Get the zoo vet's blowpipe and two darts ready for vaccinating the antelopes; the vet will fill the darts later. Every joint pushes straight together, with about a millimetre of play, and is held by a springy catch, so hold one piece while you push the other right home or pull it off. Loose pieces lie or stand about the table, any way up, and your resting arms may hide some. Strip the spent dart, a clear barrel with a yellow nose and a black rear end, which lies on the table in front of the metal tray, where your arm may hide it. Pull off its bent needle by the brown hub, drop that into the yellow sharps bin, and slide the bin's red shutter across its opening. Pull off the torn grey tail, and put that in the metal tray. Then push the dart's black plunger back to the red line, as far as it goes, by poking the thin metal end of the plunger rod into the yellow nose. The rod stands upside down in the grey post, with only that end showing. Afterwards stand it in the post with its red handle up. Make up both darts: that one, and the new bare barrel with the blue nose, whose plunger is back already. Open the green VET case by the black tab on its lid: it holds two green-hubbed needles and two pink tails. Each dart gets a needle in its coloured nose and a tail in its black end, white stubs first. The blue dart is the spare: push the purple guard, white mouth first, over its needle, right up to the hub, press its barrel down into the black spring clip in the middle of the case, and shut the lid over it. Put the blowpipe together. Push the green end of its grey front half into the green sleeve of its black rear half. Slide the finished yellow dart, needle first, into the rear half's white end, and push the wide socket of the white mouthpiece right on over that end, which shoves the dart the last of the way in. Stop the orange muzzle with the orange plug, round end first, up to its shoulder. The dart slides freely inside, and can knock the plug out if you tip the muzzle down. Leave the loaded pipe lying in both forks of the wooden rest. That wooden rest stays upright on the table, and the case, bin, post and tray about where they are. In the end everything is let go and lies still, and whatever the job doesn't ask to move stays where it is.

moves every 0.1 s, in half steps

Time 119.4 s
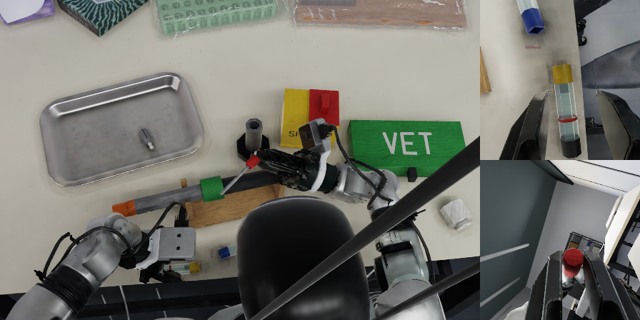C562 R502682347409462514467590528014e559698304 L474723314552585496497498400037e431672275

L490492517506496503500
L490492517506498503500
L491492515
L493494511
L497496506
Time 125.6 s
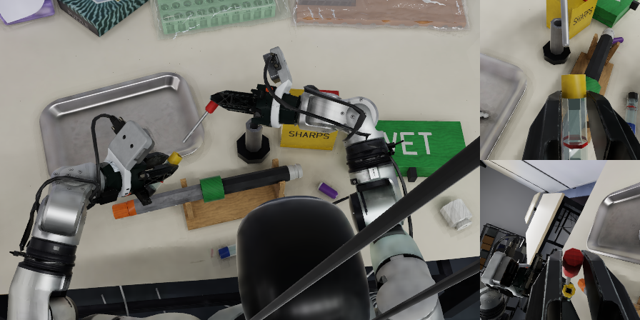C562 R486674368405513527524586545014e548679322 L471690349572549549560491420018e433674283

R486492499504500496490 L499482516503492494490
R488490499 L499488512502496496490
R492490499 L501492506
R494492497 L502496502
R494492497 L502496502
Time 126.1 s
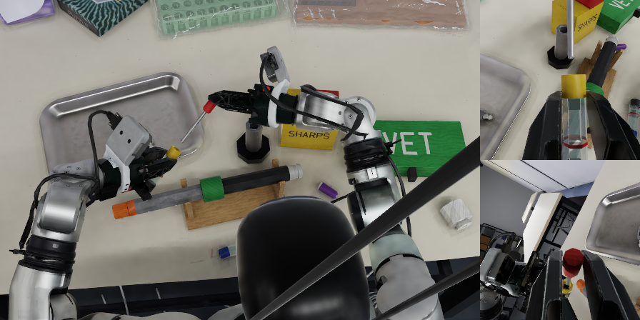C562 R485674368405514528526585546014e548679322 L471689351572548551562490422018e433674284

R494490497 L502496502
R496492500 L502496502
R496496500
hold
hold
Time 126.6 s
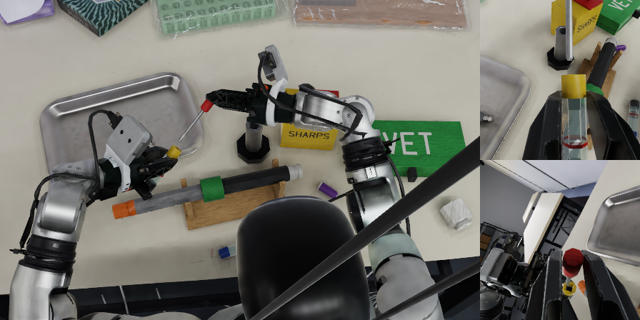C562 R484672368405513527525585547014e547678322 L471689351572547551562490422018e433674284

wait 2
R498504498
R497506494
R497510492502498498490
R499510490
R497510492
R497512494
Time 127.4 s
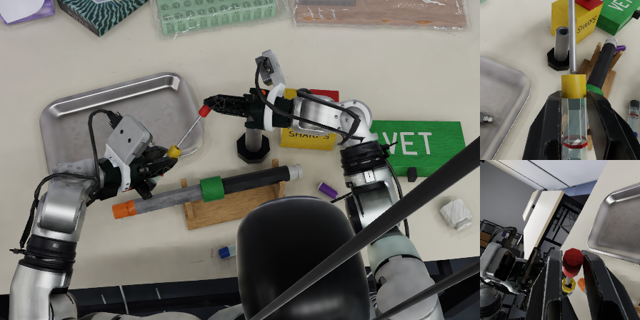C562 R483674366404513526525584548014e547680321 L471688351572547551562490422018e433674284

R495510494
R495512494
R485516485
R478522478
R472524474
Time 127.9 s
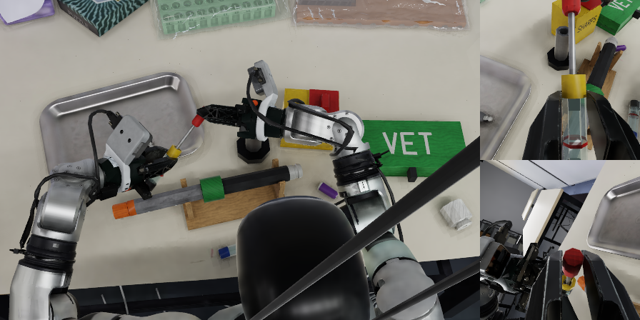C562 R481677363404514526525584548014e545683319 L471689351572547551562490422018e433674284

R474522476
R480518478
R484514481
R485512483
R485516483
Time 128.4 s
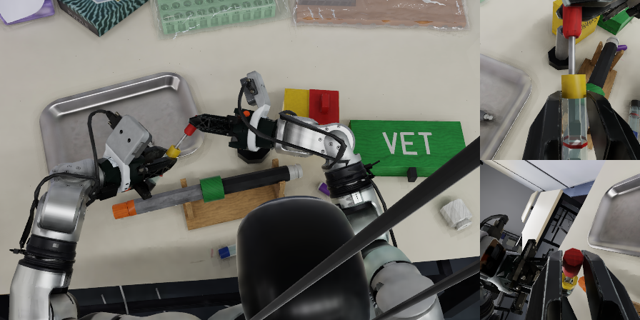C562 R477679361405513528526584548014e543687317 L471689351572548551562490422018e433674284

R483516483
R483516483
R483516483
R489512485
R491510487
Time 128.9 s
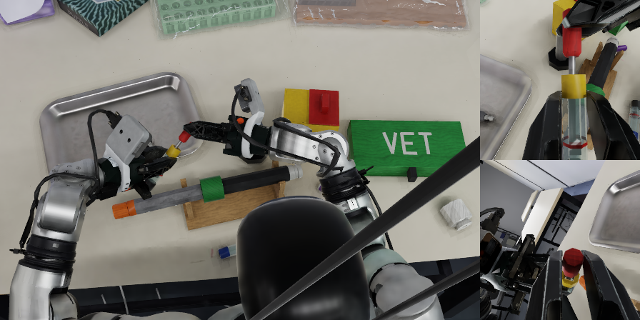C562 R475681359405513528526584548014e542689315 L471689351572547551562490422018e433674284

R493510489
R493510489
R493510491
R499504494
R502502498
hold
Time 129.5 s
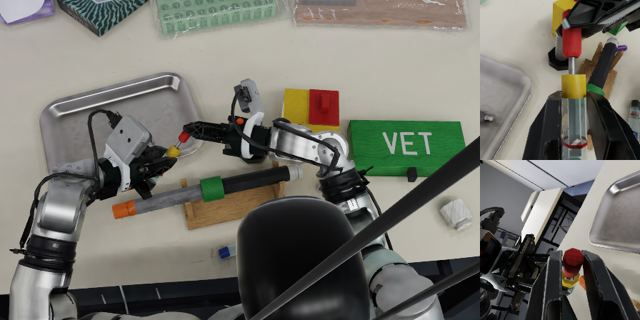C562 R475681359405513528526584548014e542689315 L471689351572547551562490422018e433674284

R500502496
R500502496
R500502496
R498502496
R498502496
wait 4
R506494505
R515486513
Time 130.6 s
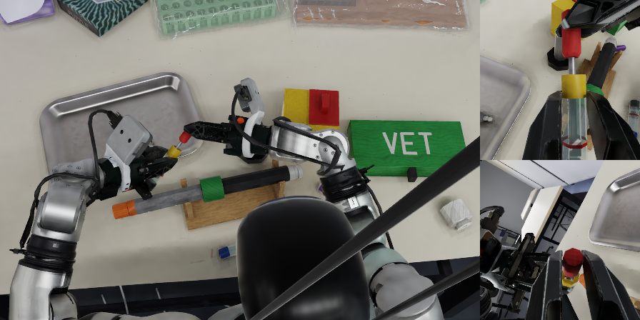C562 R476681358404514526526584548014e543688316 L471688351572547551561490422018e433674284

R522480522
R527476530
R531474535
R535472535
R539470537
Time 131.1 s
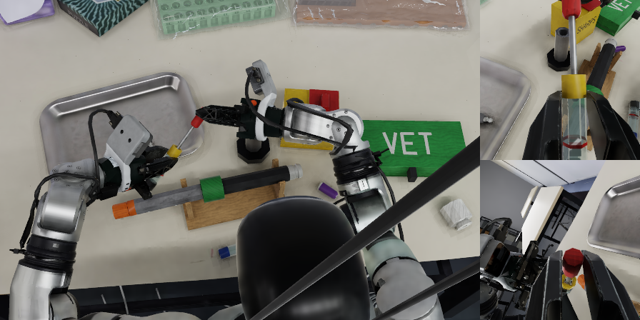C562 R481676364404515525525584549014e546682320 L471688351572547551561491422018e433674284

R541468542500506502490
R537476537508506495490
R531486531515506485490
R528494526524504474490
R530494527529504468490
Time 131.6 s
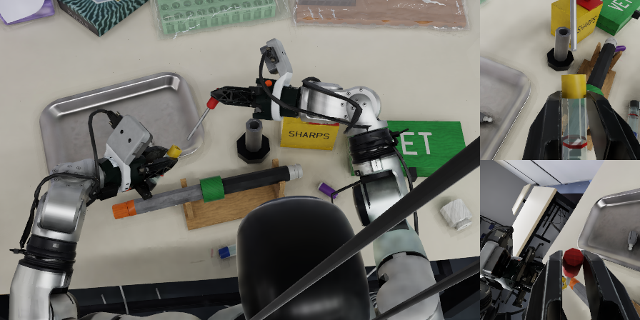C562 R486671368405518526530578554014e549674323 L471688351572547551561490422018e433674284

R536498529531504467490
R538500529531506467490
R538502529531506467490
R536502527531506467490
R536502527533504467490
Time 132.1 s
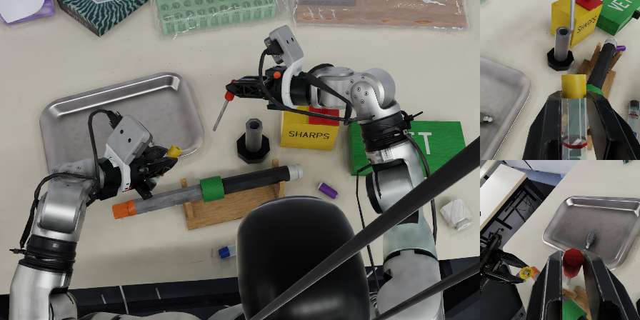C562 R493672372413536532548553570014e553666324 L471688351572547551561490422018e433674284

R536502527533504467490
R534502527535504467490
R532504525535504469490
R530506525537504469490
R528506525537504469490
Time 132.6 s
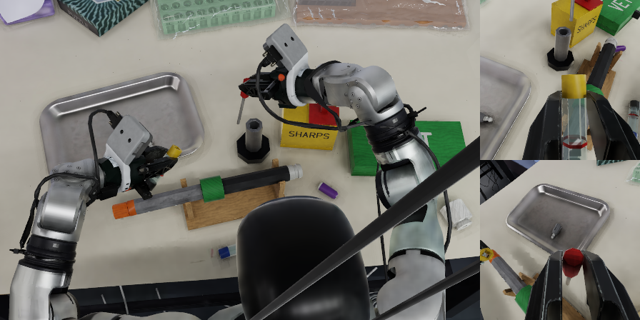C562 R498674375421547539556527579014e556664324 L471688351572547551561490422018e433674284

R526512522537506469490
R526518522537506469490
R520518520526506480490
R514514519517506491490
R511510517510506499490
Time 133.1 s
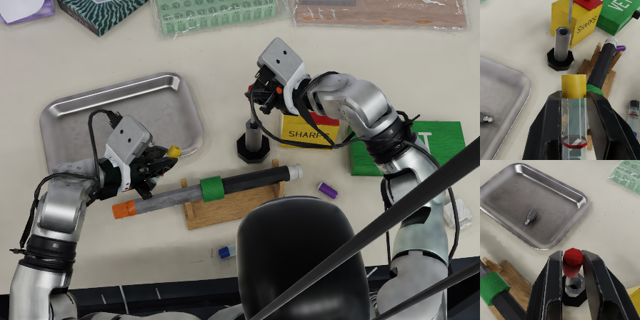C562 R501680376430554548558502582014e558666323 L471688351572547551561490422018e433674284

R511506517508506501490
R509504515508504501490
R509506515506504501490
R507506513506504503490
R507502513506504503490
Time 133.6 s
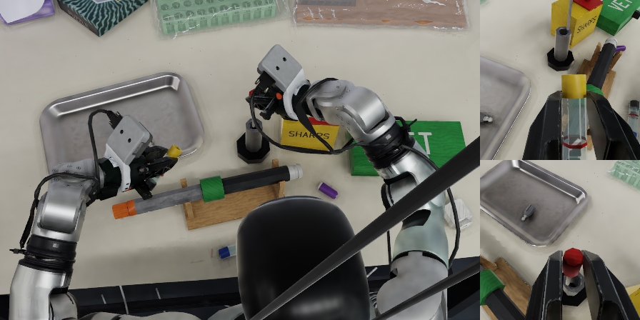C562 R501684376431554548558502582014e559668323 L471688351572547551561490422018e433674284

R507496515508506503490
R507490515508506503490
R507488515508506503490
R509486515506504503490
R509486515506504503490
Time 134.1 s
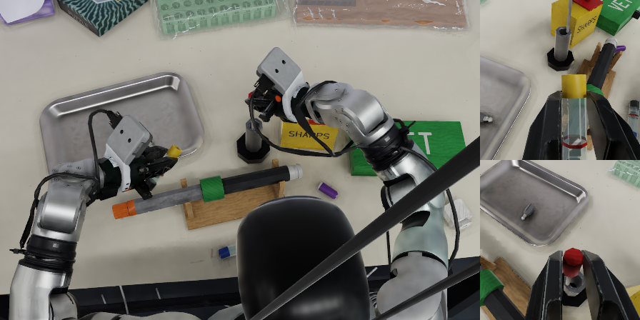C562 R501685376431554548558501581014e559669323 L471688351572547551562490422018e433674284

R509486515506504503490
R507486513506504501490
R505492508
R506494505
R502496502
